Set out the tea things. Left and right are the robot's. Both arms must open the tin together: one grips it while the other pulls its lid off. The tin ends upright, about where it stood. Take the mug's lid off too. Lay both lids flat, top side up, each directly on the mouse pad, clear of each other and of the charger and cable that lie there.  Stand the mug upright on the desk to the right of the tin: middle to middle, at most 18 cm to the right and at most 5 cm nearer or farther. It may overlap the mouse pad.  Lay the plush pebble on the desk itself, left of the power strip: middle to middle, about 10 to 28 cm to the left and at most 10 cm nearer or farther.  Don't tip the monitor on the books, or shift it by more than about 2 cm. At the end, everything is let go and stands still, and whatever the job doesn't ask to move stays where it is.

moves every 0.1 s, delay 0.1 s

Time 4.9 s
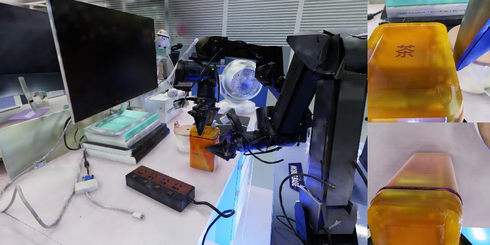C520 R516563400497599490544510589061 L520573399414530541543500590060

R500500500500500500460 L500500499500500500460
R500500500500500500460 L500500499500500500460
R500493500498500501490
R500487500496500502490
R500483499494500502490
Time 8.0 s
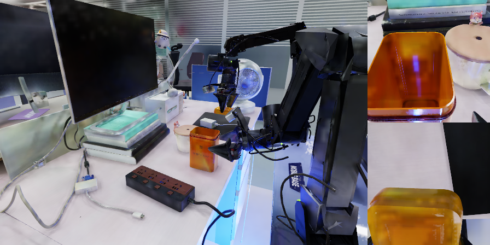C520 R545563456495599487558513581061 L526570396414529542544501590086

R528515558501504501490 L524491486
R528515558502503501490 L521492487
R528515558502503500490 L512496491
R528515558502503500490 L503499495
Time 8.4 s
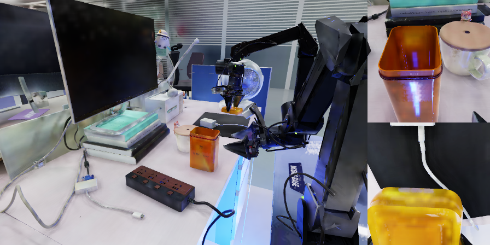C520 R557569479494599489564512576061 L535567392414530542544501590086

R527519555502503500490
R526523552501502500490
R518530539501501500490
R512536527
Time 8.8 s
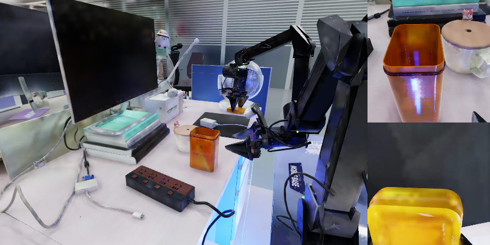C520 R567577499494599490569511572061 L535567392414530541543501590086

R505534513
R501530507502500501490
R499521503
R499515502
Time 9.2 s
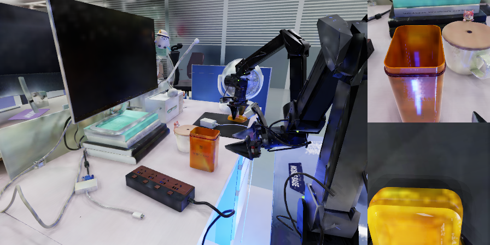C520 R568588502494599490568511572061 L534567392414530541543501590086

R499507501
R500503500
R500502500500500500527
R500502500500500500527
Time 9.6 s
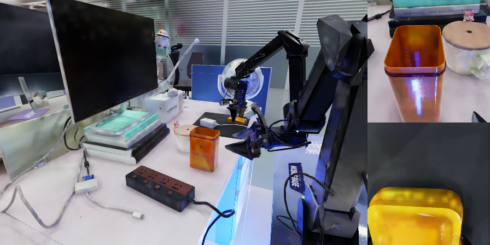C520 R568590502493599491568511572063 L534567392414530541543501590086

R500502500500500500522
R501501500500500499505
hold
hold
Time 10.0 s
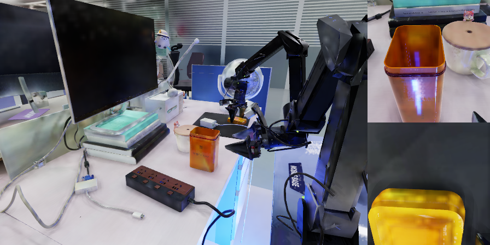C520 R568590502493599491568511573086 L534567392414530541543501590086

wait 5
R500486500
R500471500
R488451502504499506500
R477441503508498511500
R458446505514496519500
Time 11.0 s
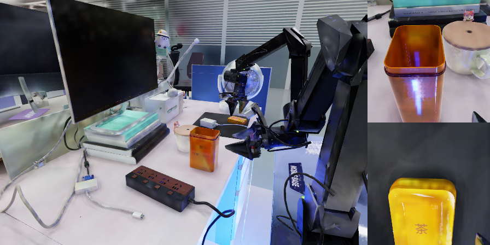C520 R564576505489599498566509574086 L534567392414530541543501590086

R446455506518495524500
R436459510520495528500
R433458513522495530500
R432462514522495530500
